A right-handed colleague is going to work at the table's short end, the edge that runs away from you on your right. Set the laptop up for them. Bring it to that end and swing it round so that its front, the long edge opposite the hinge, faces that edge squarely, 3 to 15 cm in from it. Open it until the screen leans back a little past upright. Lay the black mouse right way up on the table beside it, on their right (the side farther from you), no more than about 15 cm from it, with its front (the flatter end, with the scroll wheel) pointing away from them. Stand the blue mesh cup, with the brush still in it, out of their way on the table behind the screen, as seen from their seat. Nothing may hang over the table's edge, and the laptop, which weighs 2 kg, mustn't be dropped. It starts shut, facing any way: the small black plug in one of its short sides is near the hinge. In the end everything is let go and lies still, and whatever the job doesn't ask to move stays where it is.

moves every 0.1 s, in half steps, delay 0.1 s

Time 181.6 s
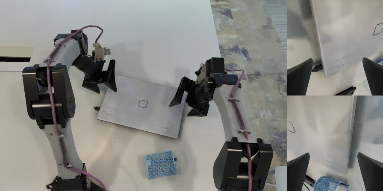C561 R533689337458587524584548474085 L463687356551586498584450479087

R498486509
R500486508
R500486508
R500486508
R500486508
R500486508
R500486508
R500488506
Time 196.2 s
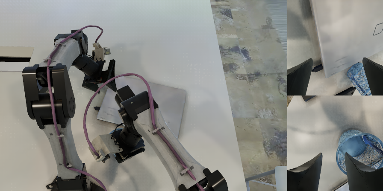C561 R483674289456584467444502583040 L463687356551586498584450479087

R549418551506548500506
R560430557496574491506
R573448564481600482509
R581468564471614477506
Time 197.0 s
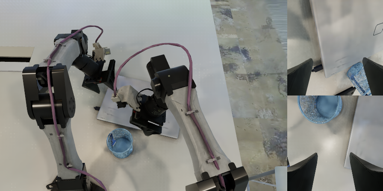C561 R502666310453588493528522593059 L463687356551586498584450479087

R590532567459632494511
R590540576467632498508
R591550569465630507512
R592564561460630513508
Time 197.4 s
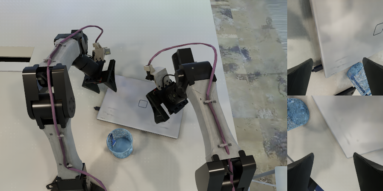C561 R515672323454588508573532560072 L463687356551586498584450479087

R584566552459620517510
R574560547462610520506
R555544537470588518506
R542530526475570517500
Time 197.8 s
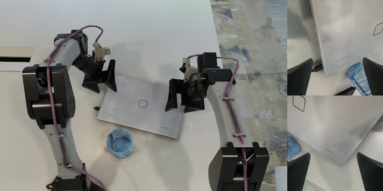C561 R529683334456587521590544506084 L463687356551586498584450479087

R527518518483550513500
R520512513486538510500
R514506507491524506500
R512504505495516503500
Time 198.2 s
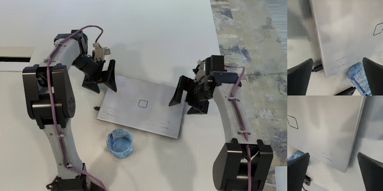C561 R533686337457587525586548481086 L463687356551586498584450479087

R511502503497510503500
R511500503499508502500
R513500503499508502500
R513500503498506501500
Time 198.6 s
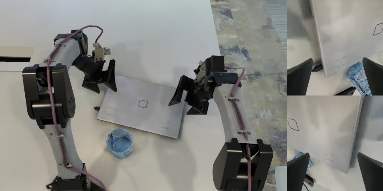C561 R533687337457587525585548478086 L463687356551586498584450479087

R511500501498506501500
R511500503498506501500
R511498503501506502500
R511496503501506502500
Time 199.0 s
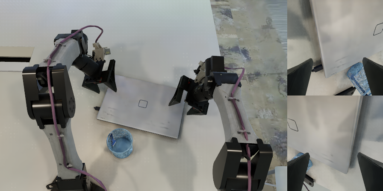C561 R533687337457587525585548477086 L463687356551586498584450479087

R511496503500506500500
R511496501498506501500
R511496501501506502500
R511496503501506502500
R511496501498506501500
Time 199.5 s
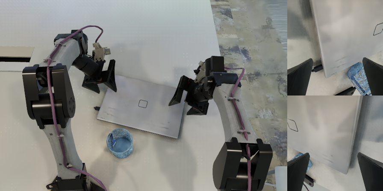C561 R533688337457587525585548477086 L463687356551586498584450479087

R511492501
R511492503
R512492505502506501500
R512492507502506501500
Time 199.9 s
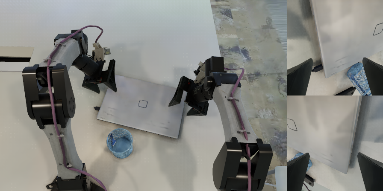C561 R533688337457587524585548477086 L463687356551586498584450479087

R512492505
R511492503
R511492503
R511492503
R511492503
R511492503
R511502503
R510512506
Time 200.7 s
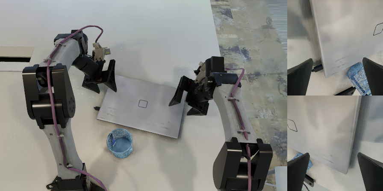C561 R533688337457587525584548477086 L463687356551586498584450479087

R507520502
R504524501
R506526498 L504514499
R505526497 L506530498
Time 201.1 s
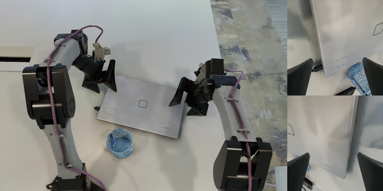C561 R533691338457587526584549477086 L463687356551586499584450479087

R505526497 L507538496
R507528494496502499500 L507542488494500500500
R507526494493504498500 L507540488492500500500
R507526496493504498500 L507538486492500500500
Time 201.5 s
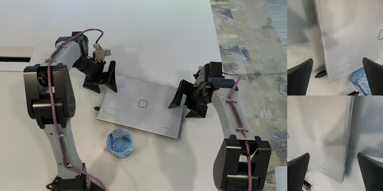C561 R533695337457587525584549476086 L463691357550586501584451478087

R503526495493504496500 L512536482492500502500
R499528496492504494500 L518534481492500502500
R490522501495504495500 L524524479492500502500
R483514506497502497500 L532516479492502502500
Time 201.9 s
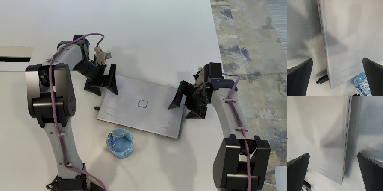C561 R533695337457587525584548475086 L463694357550586501584451479087

R473512509 L536510480494502502500
R466508511499500498500 L535508483
R466508511 L533504483
R468508512 L536504480
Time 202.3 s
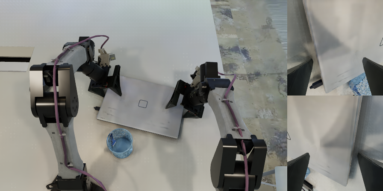C561 R530695338457587525584549475086 L467695356550586499584451479087

R468506511500502500500 L539504475496502499500
R465506509499500502500 L540502473495502495500
R453506504498496507500 L541502468491504490500
R440504501499492511500 L551500464488506485500
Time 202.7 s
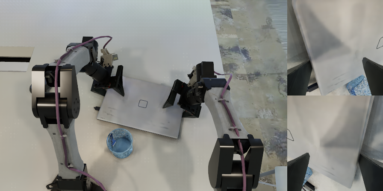C561 R528696338457587524584548474086 L470695356550587500585451479086

R426498495499488519500 L560496460484506479500
R411490490498484525500 L571494455481508474500
R411490490498484525500 L569494457483508474500
R413490492498486525500 L570494459483508474500
R413492492498486525500 L569494457483508474500
R413492490498486525500 L569494457483508474500
R413492490498486525500 L570494459483508474500
R413492490498486525500 L570494459483508474500
R413492490498484525500 L568494459483508474500
R413492490498486525500 L569494457483508474500
R395462492502482532500 L582476458483508465500
R377434495506478540500 L597460458485508458500
R373410498511478543500 L601442461486508454500
R372386500514478546500 L604426464487506452500
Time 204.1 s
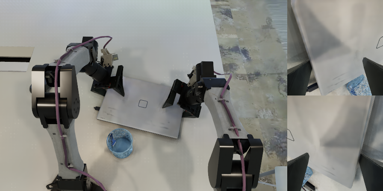C561 R528695338457587524584548474088 L470695356550586500584451478087

R369362503519476549500 L609408467489506449500
R365336504522476552500 L614388470492504444500
R379328505526482553500 L622382478494508446500
R393322509530488552500 L631378486498512447500
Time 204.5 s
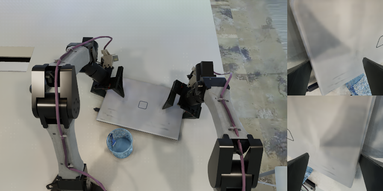C561 R527695337457588522584548474088 L470695354551586498584450479087

R412326496528496553500 L653382485498520447500
R430328479524504552500 L674396477498528447500
R449328462523514550500 L695408463492538446500
R460330459527522547500 L703420453486544448500
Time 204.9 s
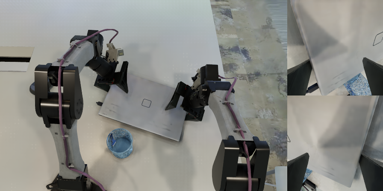C561 R531695334457587525581549469088 L476689357550586497582451470087

R462334456528528544500 L705424446487546450500
R460336459530530542500 L703424439487546450500
R457338464531532539500 L697420432487548450500
R458338466533534539500 L693418425485548450500
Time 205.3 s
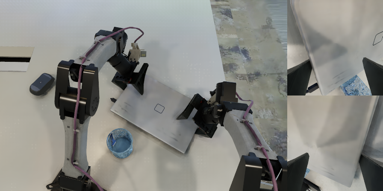C561 R541695322465587534573548452088 L492689356549586485573450453087

R457342470537538538500 L689420415485548450500
R458346474538540535500 L687422408487546450500
R459348478540542533500 L680422399485546450500
R461352483542544533500 L674420390483544451500
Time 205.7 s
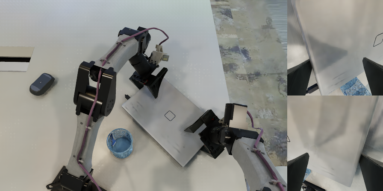C561 R546694307476588541559547434088 L507689353546585475558450435087

R460358490543546530500 L668422384481544451500
R464362495544548528500 L662422377479542452500
R463368499542548526500 L654422369479542452500
R462374504540550527500 L646422364477542452500
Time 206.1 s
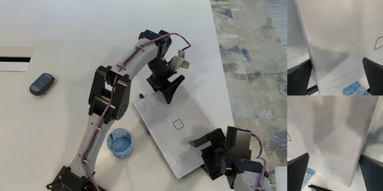C561 R547692291490588545537546419088 L523689346544584468536451421087

R462378512539554523500 L637422361475540453500
R465384517538560517500 L634422357473540453500
R474388527541568506500 L622422358472538456500
R485392537544574495500 L614420360470534456500
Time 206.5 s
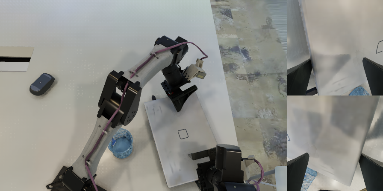C561 R543691280500590543520542411088 L532689340543582464519452414087

R495394545545572497500 L604420361468530459500
R505396550548568500500 L596420363467528461500
R512398561549558506500 L586422372466522465500
R514398569552546509500 L578422380465518468500
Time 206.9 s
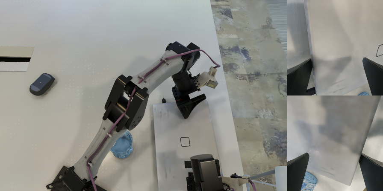C561 R538691273515592536504536407088 L540689333543580459502453412087

R515408575552536507500 L565440392464512474500
R517418574549530504500 L556456398464508481500
R517428572546526500500 L548472400463508487500
R518436570541522498500 L539484403463506491500
